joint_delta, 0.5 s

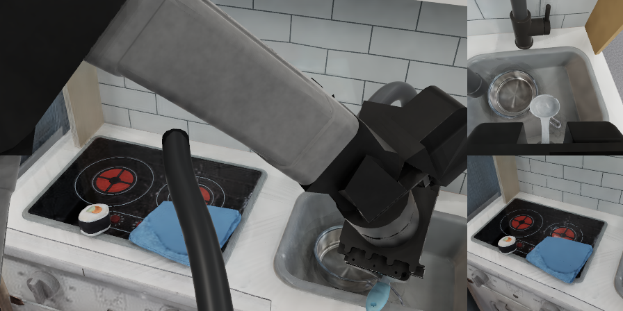R joints -47 108 65 -11 -20 -33, 318 -292 109, 62 -17 -76, -17 -98 8, 8. Camera -118 -270 570, 76 26 -60, 32 -95 0

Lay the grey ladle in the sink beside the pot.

R505641699462516455492
